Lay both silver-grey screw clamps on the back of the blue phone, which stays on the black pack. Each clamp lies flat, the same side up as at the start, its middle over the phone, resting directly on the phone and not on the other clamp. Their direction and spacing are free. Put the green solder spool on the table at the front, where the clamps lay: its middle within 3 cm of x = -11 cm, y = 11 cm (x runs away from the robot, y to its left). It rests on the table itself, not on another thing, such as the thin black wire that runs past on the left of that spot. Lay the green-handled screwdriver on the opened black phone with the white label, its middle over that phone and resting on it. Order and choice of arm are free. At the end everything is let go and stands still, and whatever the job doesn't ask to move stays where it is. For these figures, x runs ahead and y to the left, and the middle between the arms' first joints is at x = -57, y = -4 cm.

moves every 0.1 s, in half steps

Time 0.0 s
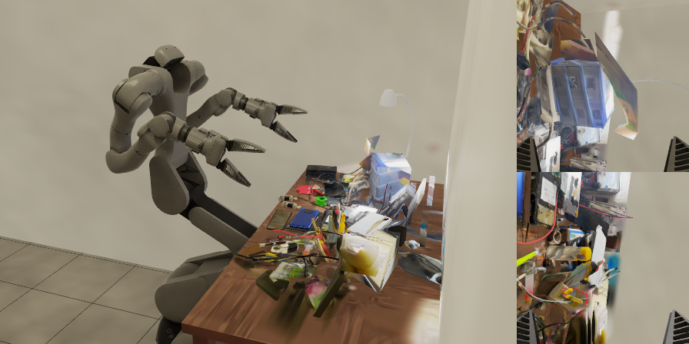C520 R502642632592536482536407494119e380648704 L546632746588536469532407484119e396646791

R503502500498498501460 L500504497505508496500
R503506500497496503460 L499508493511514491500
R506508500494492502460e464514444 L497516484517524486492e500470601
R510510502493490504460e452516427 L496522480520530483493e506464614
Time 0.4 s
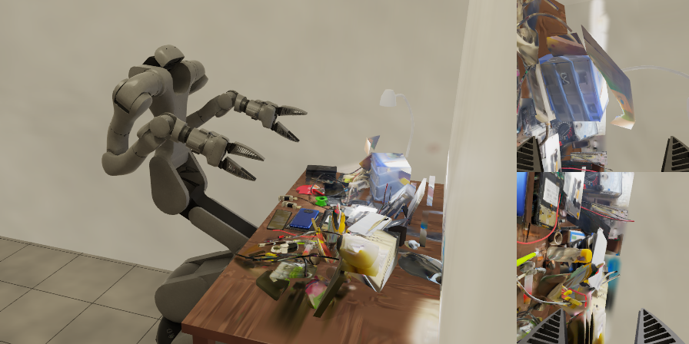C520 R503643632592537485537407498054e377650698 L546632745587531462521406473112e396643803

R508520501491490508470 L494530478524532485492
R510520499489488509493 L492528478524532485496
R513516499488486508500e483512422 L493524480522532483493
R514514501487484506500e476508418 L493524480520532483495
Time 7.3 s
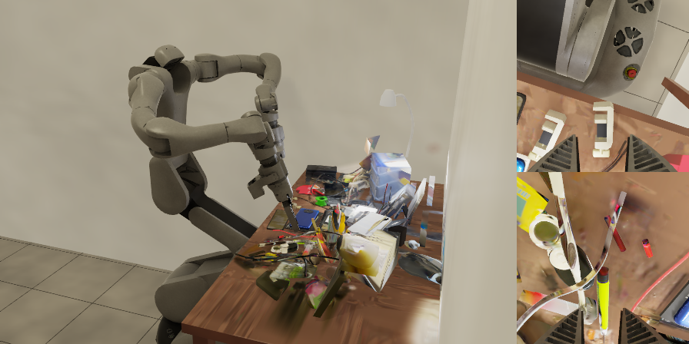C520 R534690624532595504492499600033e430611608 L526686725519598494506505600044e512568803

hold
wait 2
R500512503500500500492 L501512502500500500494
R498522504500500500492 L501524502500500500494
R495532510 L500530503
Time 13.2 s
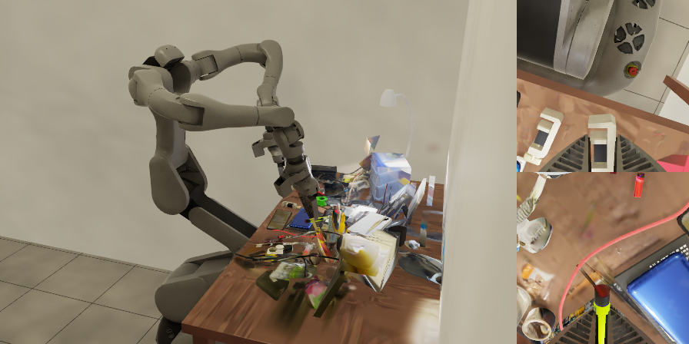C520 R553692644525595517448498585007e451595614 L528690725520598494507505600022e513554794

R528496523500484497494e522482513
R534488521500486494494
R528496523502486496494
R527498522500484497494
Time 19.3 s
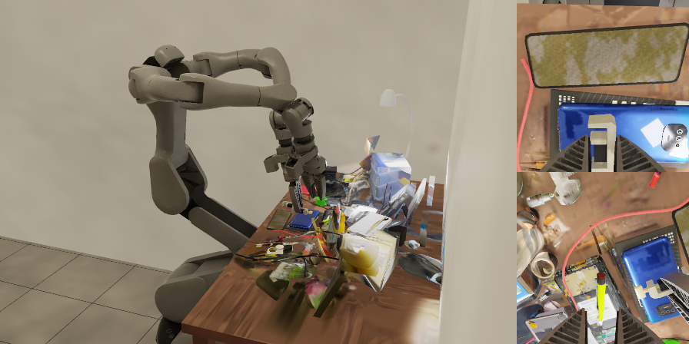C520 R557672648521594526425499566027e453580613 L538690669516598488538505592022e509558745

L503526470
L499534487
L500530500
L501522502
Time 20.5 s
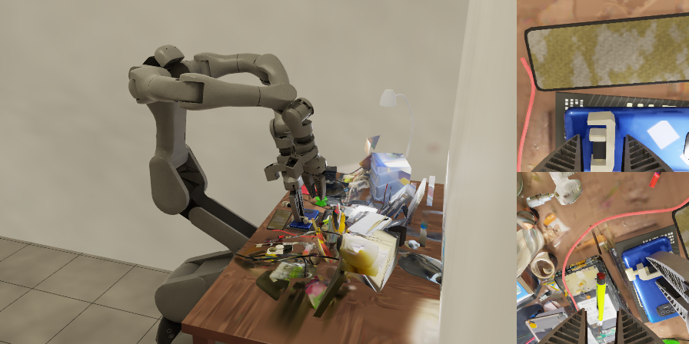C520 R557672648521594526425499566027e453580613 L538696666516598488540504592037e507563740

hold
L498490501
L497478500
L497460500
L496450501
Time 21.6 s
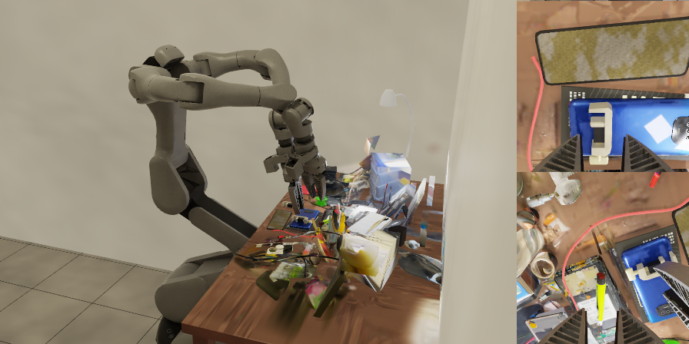C520 R557672648521594526425499566027e453580613 L538688667517598488540504592037e507558742

hold
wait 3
L500500503e501494504
L499500514499504498500e499482508
L499502530499510496500e496464514
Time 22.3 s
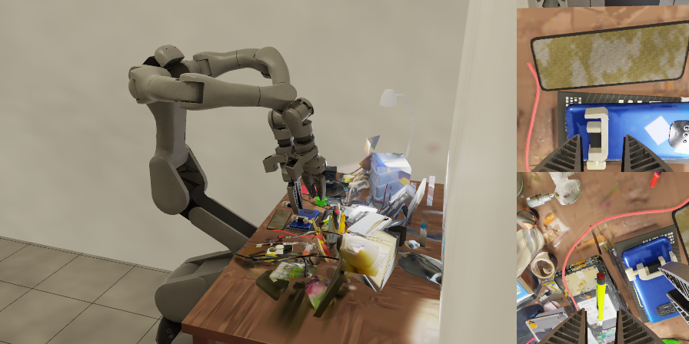C520 R557672648521594526425499566027e453580613 L537689669516598488542504590037e507555744

L501500547499512493500e493450519
L500498567499510493500e490438525
L497496585500508494500e485430529
L492492597500506497500e481428533
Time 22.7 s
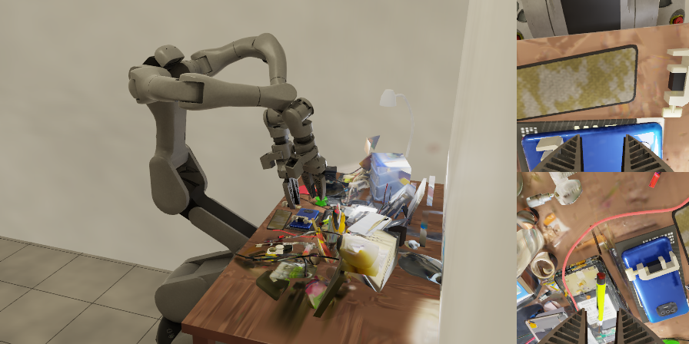C520 R557672648521594526425499566027e453580613 L534691686518598488549502587037e505544748

L486490603500504500500e478430535
L481488599498500501500e478436535
L479486585497498503500e478444533
L482486564497498503500e481456527
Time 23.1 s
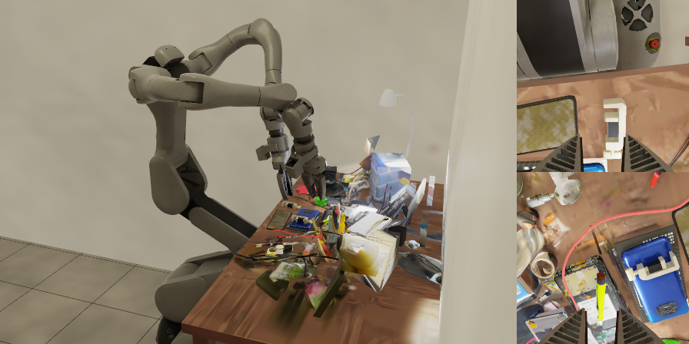C520 R557672648521594526425499566027e453580613 L530691704515598488550503587037e502533754

L489488536e488472516
L499492511e494488508
L504498502
L506500500
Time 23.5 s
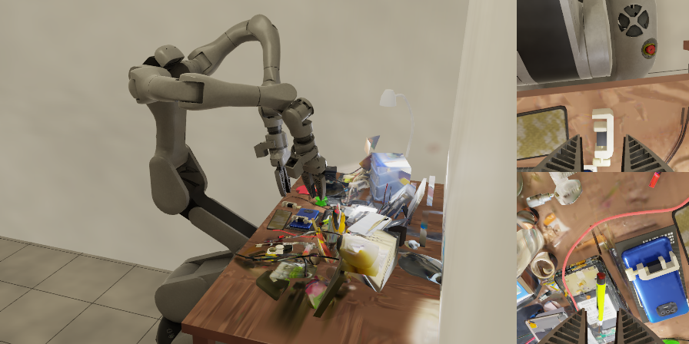C520 R557672648521594526425499566027e453580613 L528689709515598487549504587037e500530756

L504500499
L506500498
L506500498
L504500499
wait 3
L504516499
L509532498
L504538499
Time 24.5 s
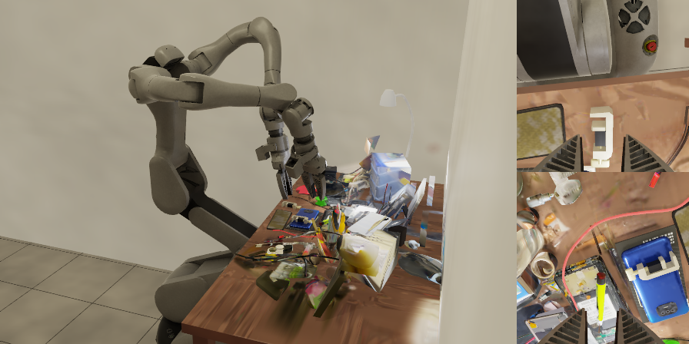C520 R557672648521594526425499566027e453580613 L530693708515598487549504587037e501533755

L503536497
L503534497
L504532499
L502524499
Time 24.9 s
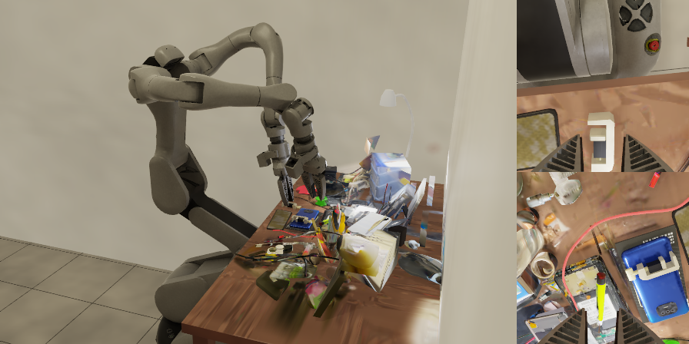C520 R557672648521594526425499566027e453580613 L531699708515598487549504587037e504538753

L500516500
L500508500
hold
L499500498498498501476
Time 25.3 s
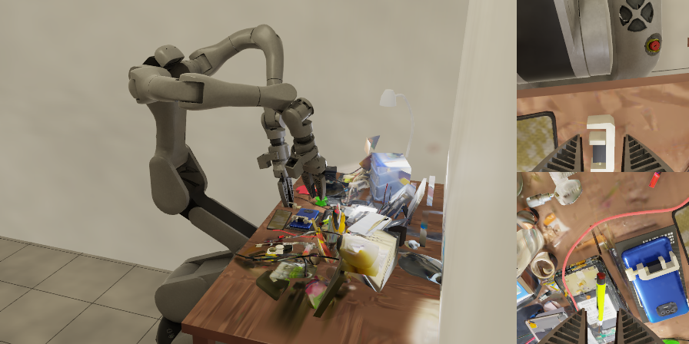C520 R557672648521594526425499566027e453580613 L531700708515598487549504587037e504539752

L497500500498498501476
L498500501500500500491
L498502501500500500492
L498502501500500500492
hold
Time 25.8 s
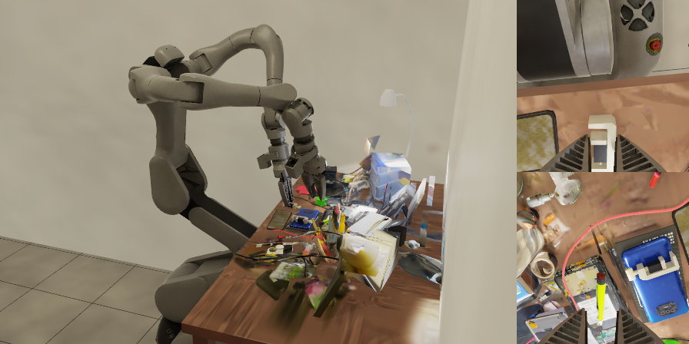C520 R557672648521594526425499566027e453580613 L531700708515598486549505587022e504539753

L497484500
L497466500
L500446500
L500434500
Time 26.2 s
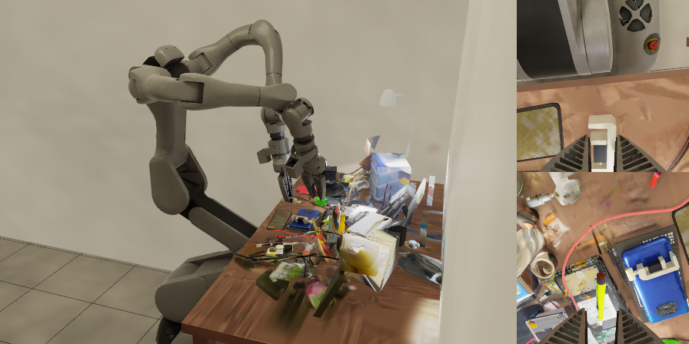C520 R557672648521594526425499566027e453580613 L531693708515598486549505587022e502535754

L502456499
L502484499
L496498501
L496498501
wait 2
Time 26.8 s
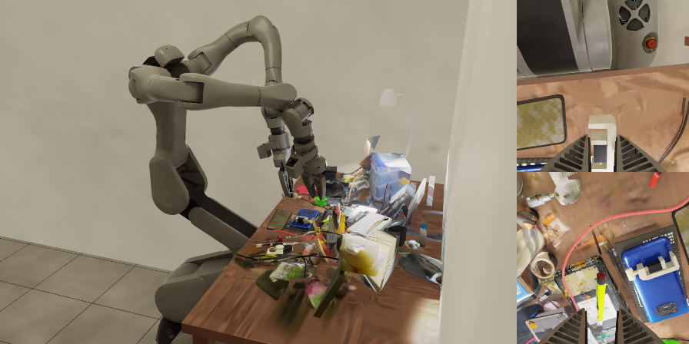C520 R557672648521594526425499566027e453580613 L531690708515598486549505587022e501531756

hold
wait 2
L507498481500498500490
L515498463500496500490
L523500448500494500490
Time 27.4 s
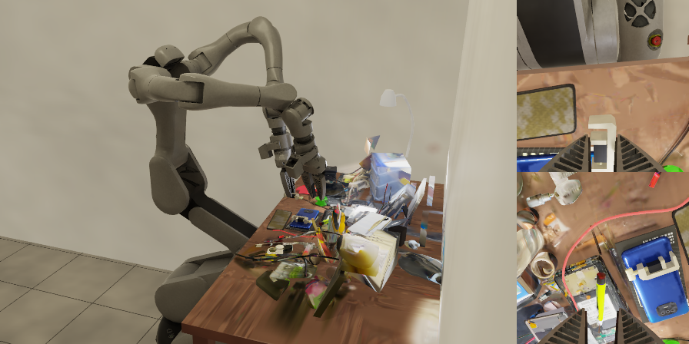C520 R557672648521594526425499566027e453580613 L533689702515598486547505588022e501533754

L527500439500494500490
L524502445500496500490
L524506445501496502490
L525508438501494502490
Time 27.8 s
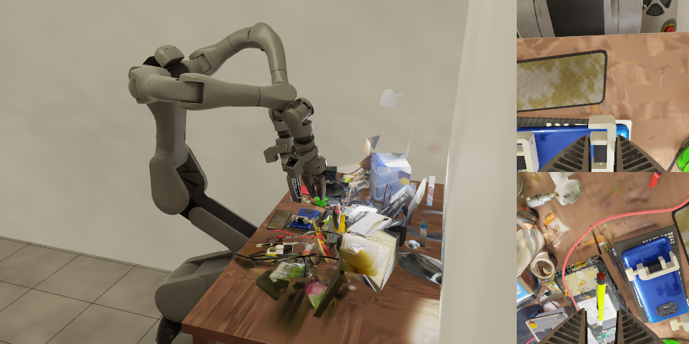C520 R557672648521594526425499566027e453580613 L539688690516598487543505590022e501538747

L524508442
L519514452502496499490
L516520454500494500490
L508532469
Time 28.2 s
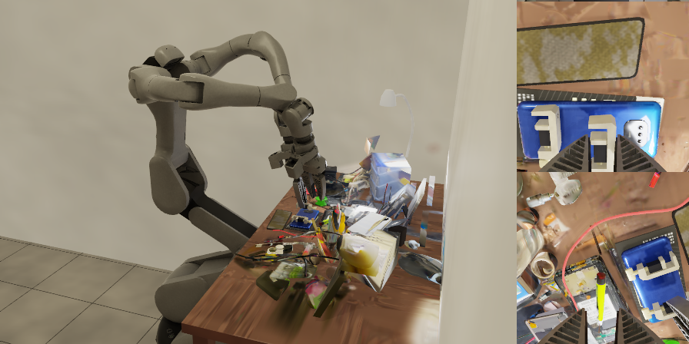C520 R557672648521594526425499566027e453580613 L543691680516598487540505592022e501545740

L502540487
L499534498
L503524500
L507512499
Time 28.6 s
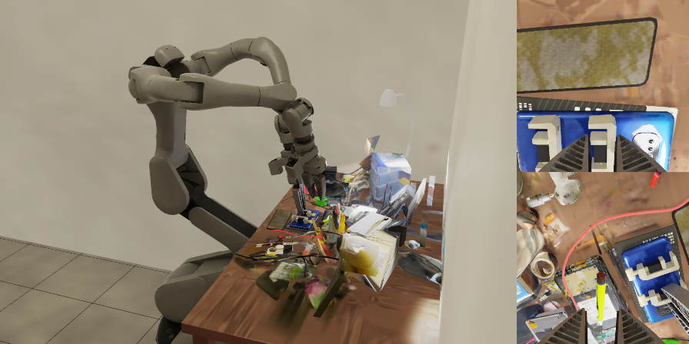C520 R557672648521594526425499566027e453580613 L542696679515598488539505592022e502549738

L507504499
L507502499500502497517
L507502499500502497517
L507500499500500497513
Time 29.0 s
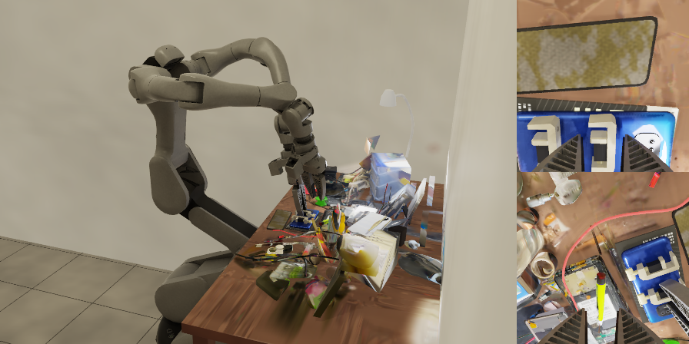C520 R557672648521594526425499566027e453580613 L542696679516598488540505592036e502550738

L507500499
L504500502
hold
hold
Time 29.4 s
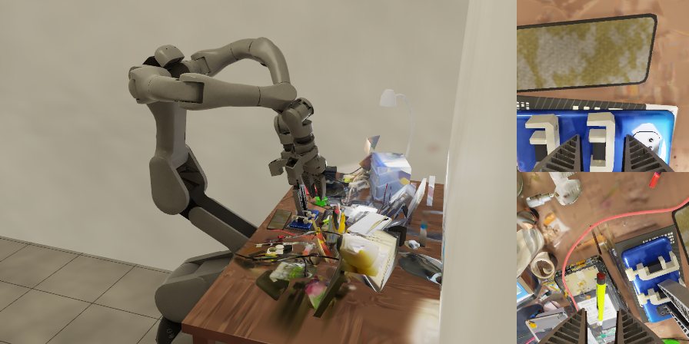C520 R557672648521594526425499566027e453580613 L542696679516598488540505592038e501549738

L502488499
L500478500
L496462501
L490452501
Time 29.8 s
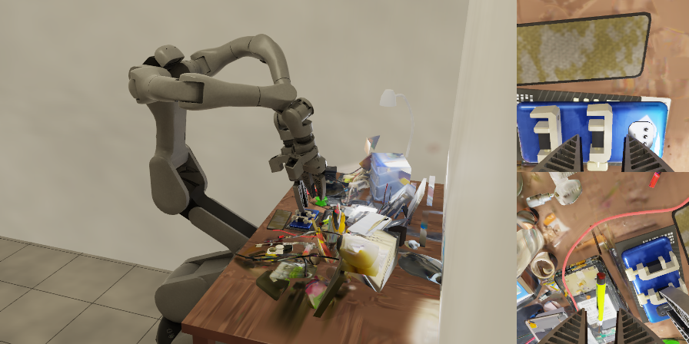C520 R557672648521594526425499566027e453580613 L543691680517598488540504592038e501547739

L492468499
L494488500
L493498501
L491500502
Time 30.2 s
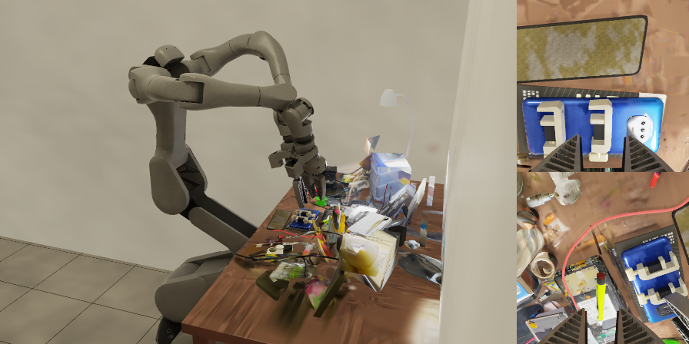C520 R557672648521594526425499566027e453580613 L543688680517598488540504592038e500544740

L496500501
hold
hold
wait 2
L503500500500496500500e500502500
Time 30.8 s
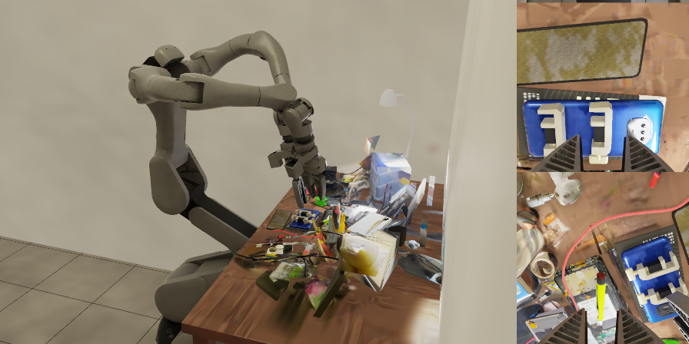C520 R557672648521594526425499566027e453580613 L542688680516598488539505592038e500544740

L513500499497488500500e500502497
L528500502496476498500e499504496
L542500508496462498500e498506491
L554500516496452495500e496508490
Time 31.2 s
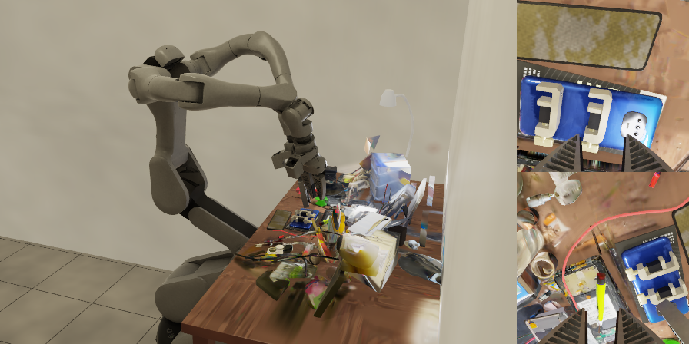C520 R557672648521594526425499566027e453580613 L547688681519598489519508598038e500545739

L562500528498444494500e496508490
L561500542499438496500e495510488
L559498555499434496500e495510488
L554498565502434496500e495510488
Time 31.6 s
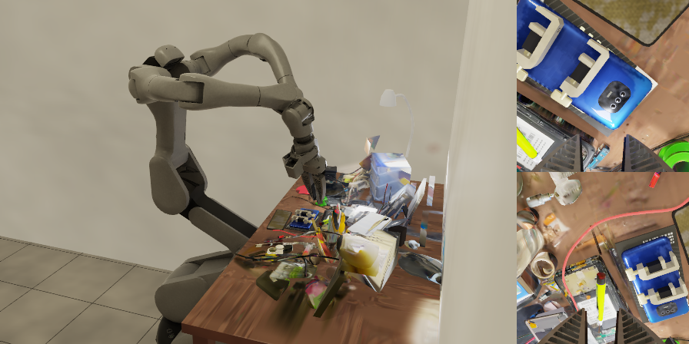C520 R557672648521594526425499566027e453580613 L558688690523597497474509596038e499546737

L545496572505434496500e495510488
L529498576505436496500e495510488
L515500575506440498500e495508488
L505496567506448500500e496508490
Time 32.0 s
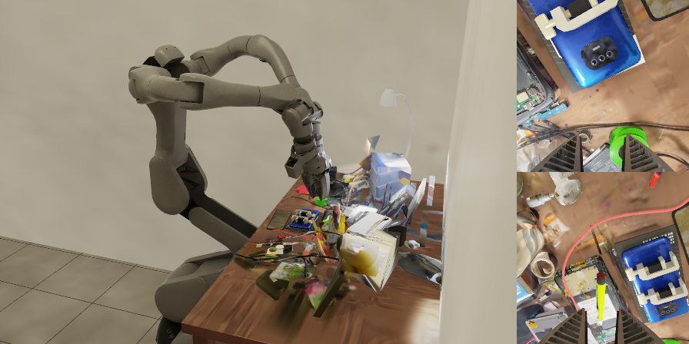C520 R557672648521594526425499566027e453580613 L563688705522597510435507575038e499548735

L501496555506458500500e496508493
L496498541506468500500e498506494
L497500527503480500500e499504496
L498500515503492500500e499502498
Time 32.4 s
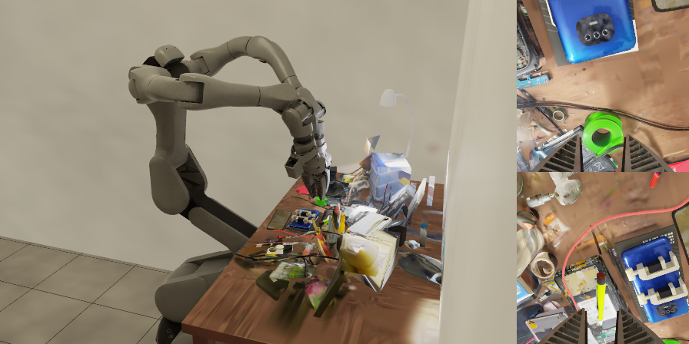C520 R557672648521594526425499566027e453580613 L562688712518597516421504561038e498549734

L502498506
hold
L503500503
L501500504
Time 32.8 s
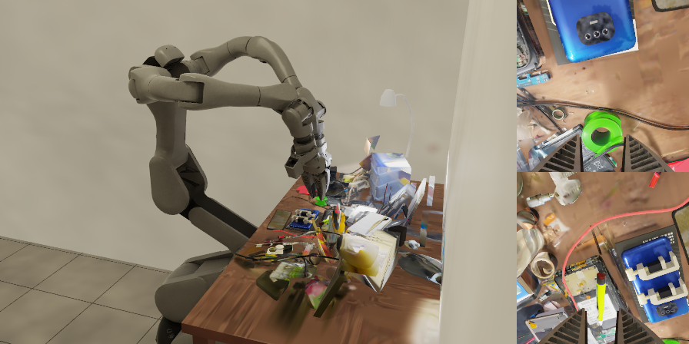C520 R557672648521594526425499566027e453580613 L562687712518597517421504561038e498549734

L501500504
hold
hold
hold
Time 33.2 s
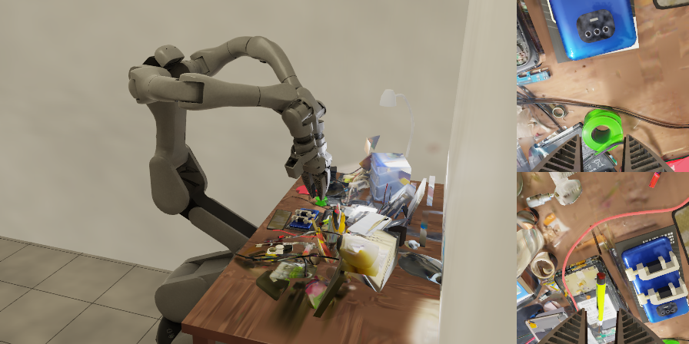C520 R557672648521594526425499566027e453580613 L562687712518597517421504561038e498550734

L502516506500500500527
L507532508500500500527
L509538511500498500513
L507534508
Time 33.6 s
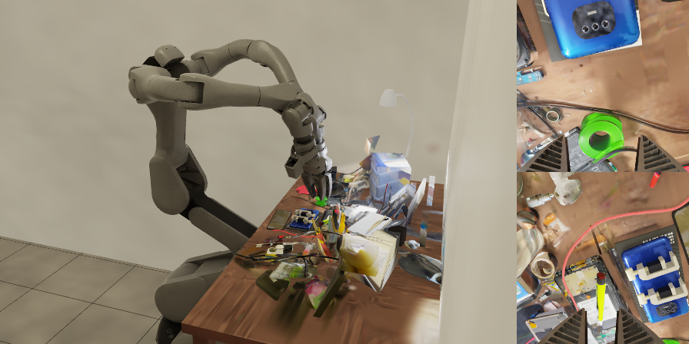C520 R557672648521594526425499566027e453580613 L563693713518597518421504561063e500553734

L505522503
L505518503e512510511
L507518505e512510511
L504518510
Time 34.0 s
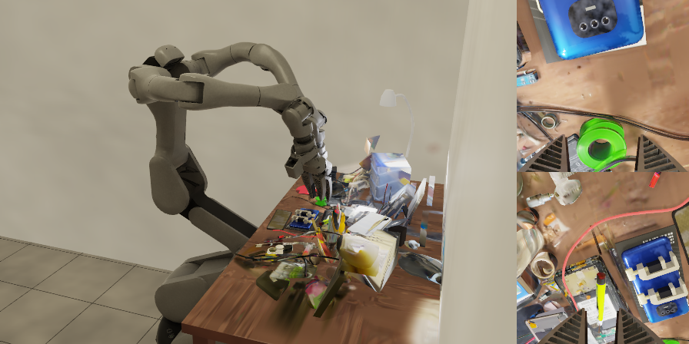C520 R557672648521594526425499566027e453580613 L563697714518597518421504561063e501556734

L505510506
L505508503
L507508502
L507506502
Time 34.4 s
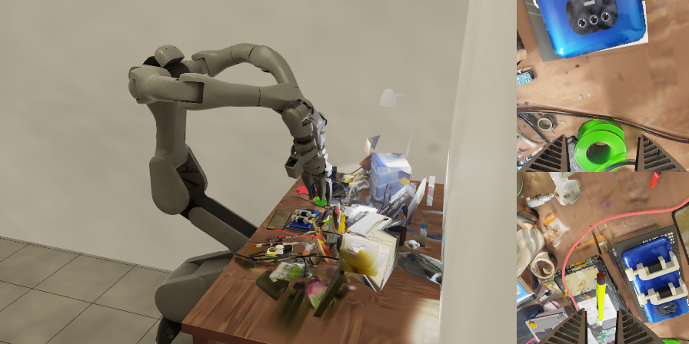C520 R557672648521594526425499566027e453580613 L563699714518597518421504561063e502558734

L504502502
L504500502
L504500502499502498460
L504500502499500498460
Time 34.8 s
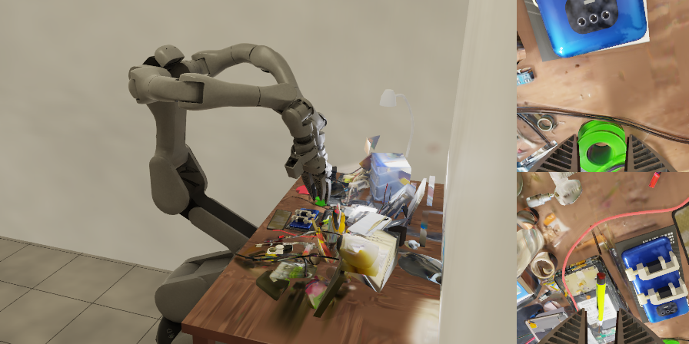C520 R557672648521594526425499566027e453580613 L563699715518597517421504561043e502558734

L503498500500500500472
L503500500500500500484
L500502500500500500484
L499502498500500500484
L499494498
L499486498
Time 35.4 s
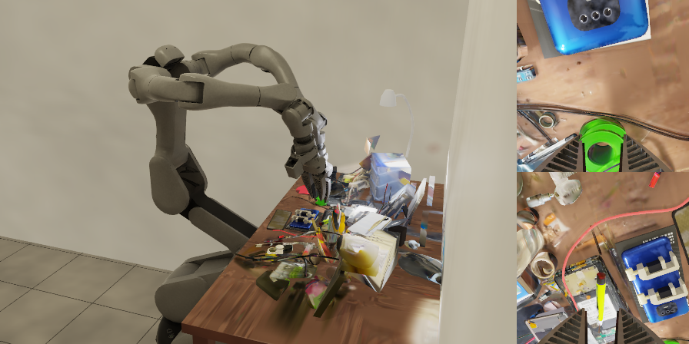C520 R557672648521594526425499566027e453580613 L564698715519597518421504561033e502557734

L499488498
L499494498
hold
hold
L484498488
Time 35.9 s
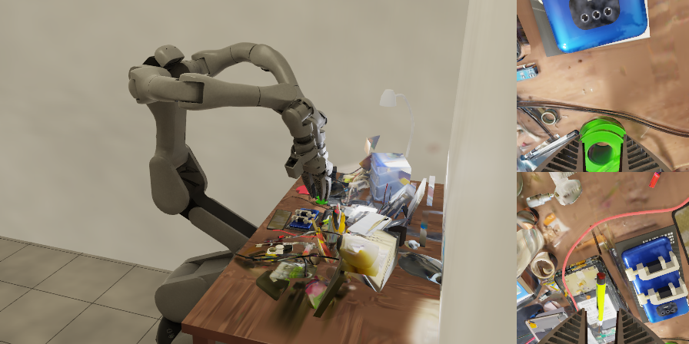C520 R557672648521594526425499566027e453580613 L564697715519597518421504561033e502557735

L472496477
L454496481
L444496491
L438492511
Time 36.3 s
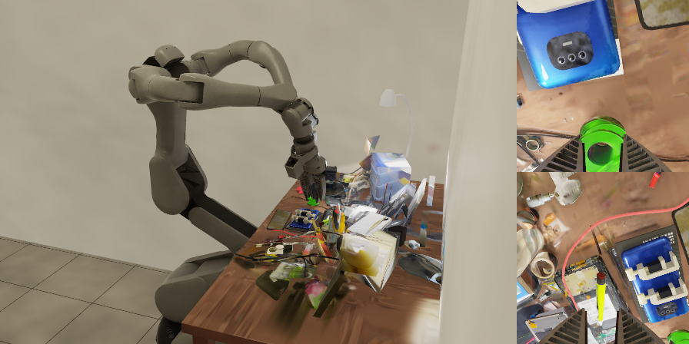C520 R557672648521594526425499566027e453580613 L554697711518597517421504561033e499552734

L437492528
L451492529
L451492529
L443492532
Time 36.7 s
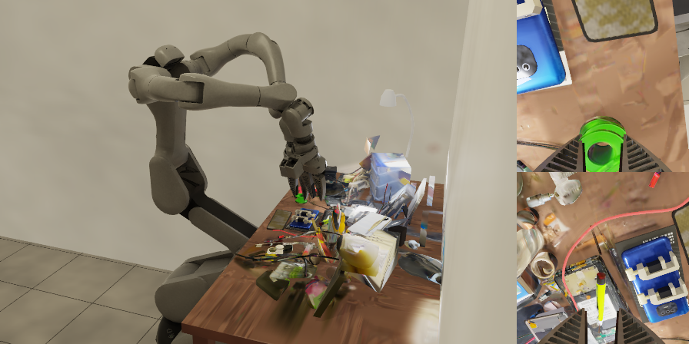C520 R557672648521594526425499566027e453580613 L542696716518597517421504561033e498545737

L456502528
L475510520
L488514511
L494514505
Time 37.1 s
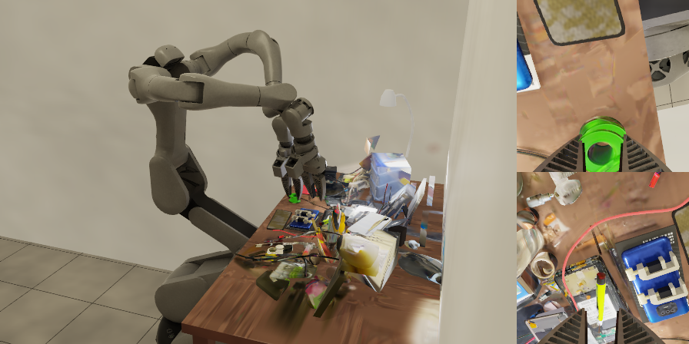C520 R557672648521594526425499566027e453580613 L537698719518597517421504561033e499544738

L497508503
hold
L501500504500500500533
L500500503500500500533
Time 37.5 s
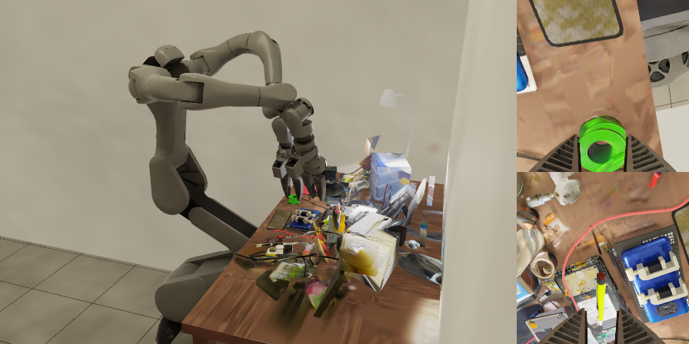C520 R557672648521594526425499566027e453580613 L537699719518597517421504561051e499544738

L501500502500500500523
hold
hold
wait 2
L499484498
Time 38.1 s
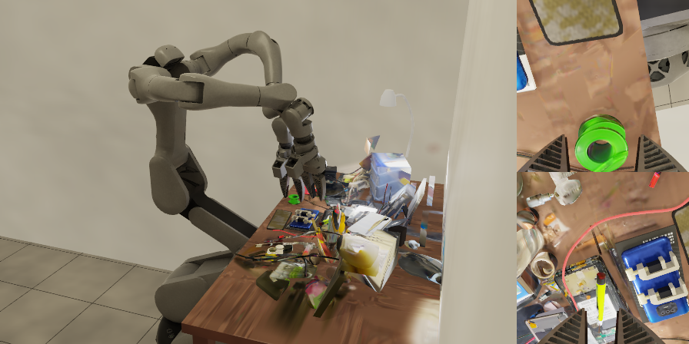C520 R557672648521594526425499566027e453580613 L537698720518597517421504561064e499543738

L497470497
L495450491
L492434491
L494426490
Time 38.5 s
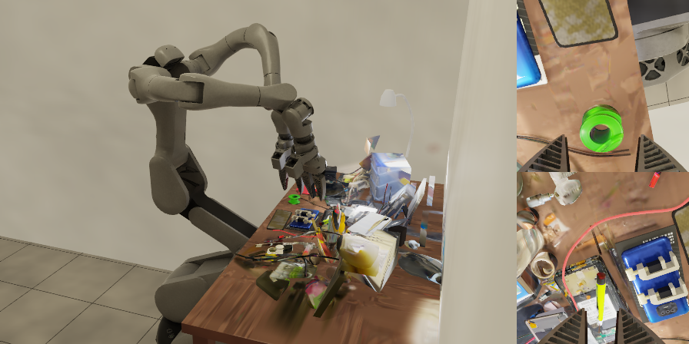C520 R557672648521594526425499566027e453580613 L536688718518597517421504561064e496537740

L495424491
L499454496
L502484499
L497498503
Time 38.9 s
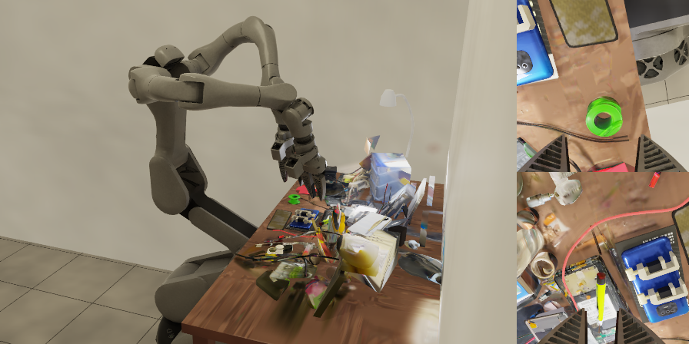C520 R557672648521594526425499566027e453580613 L536680717519597517421504562064e493531741

L497500503
L497500503
L497500503
hold
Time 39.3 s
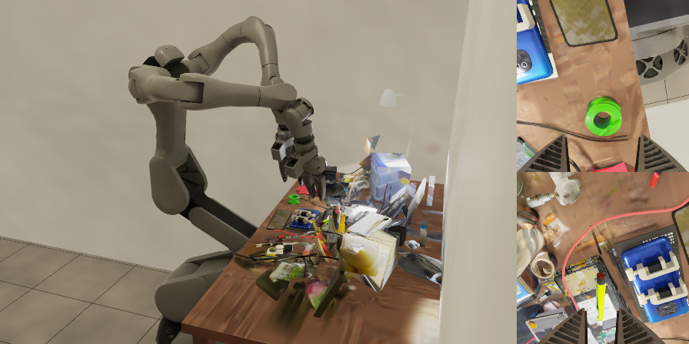C520 R557672648521594526425499566027e453580613 L536680717518597517421504561064e493531741

hold
hold
hold
hold
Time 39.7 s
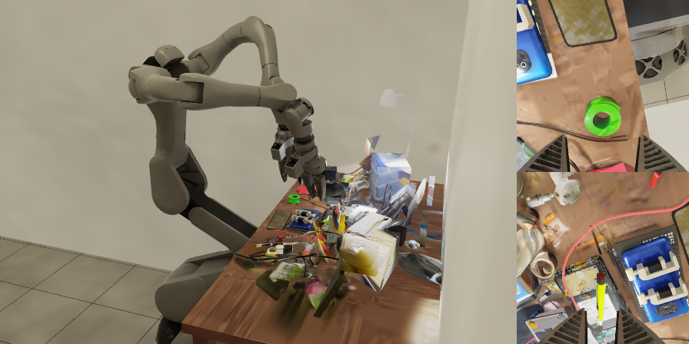C520 R557672648521594526425499566027e453580613 L536680717518597517421504561064e493531741

hold
hold
hold
hold
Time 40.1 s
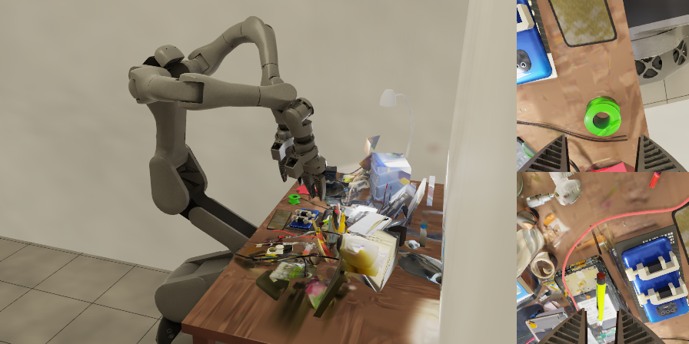C520 R557672648521594526425499566027e453580613 L535680717518597517421504561064e493531741

done
